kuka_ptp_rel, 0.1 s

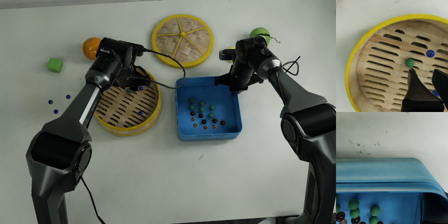R joints 13 131 -101 1 70 14, 423 -196 26, -8 0 -100, -2 -100 1, 3. L joints -21 124 -106 2 70 -3, 437 132 85, 10 -1 -100, -32 -95 -2, 27. Camera 56 34 855, 35 -1 -94, -7 -100 -1

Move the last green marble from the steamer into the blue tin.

R: GRIP(0.0)
L: PTP_REL {A1 0.23, A2 -0.06, A3 0.50, A4 -0.01, A5 -0.42, A6 0.22}
L: GRIP(27.8)
